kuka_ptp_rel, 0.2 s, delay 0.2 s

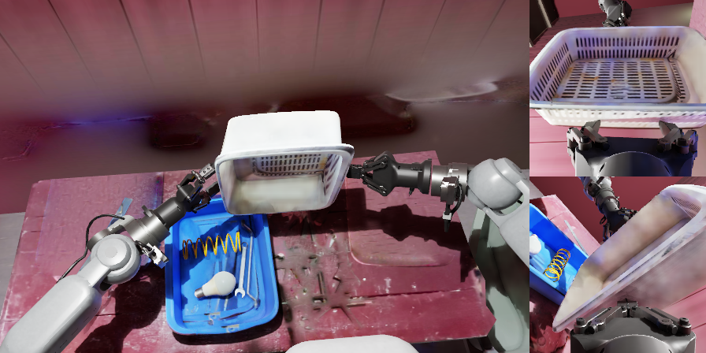R joints 88 16 -119 103 51 31 -40, 496 -136 290, 33 90 -28, 62 2 78, 0. L joints 134 11 -99 -120 9 -11 -9, 515 104 297, 60 -80 3, 8 2 -100, 89. Camera 66 37 1094, 47 -2 -88, -8 -100 -2

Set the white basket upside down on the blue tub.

R: PTP_REL {A1 -0.02, A2 -3.53, A3 0.52, A4 5.05, A5 -14.25, A6 -2.11, A7 8.46}
R: GRIP(0.2)
L: PTP_REL {A1 2.51, A2 1.21, A3 0.92, A4 4.78, A5 11.04, A6 0.39, A7 -11.78}
L: GRIP(89.0)
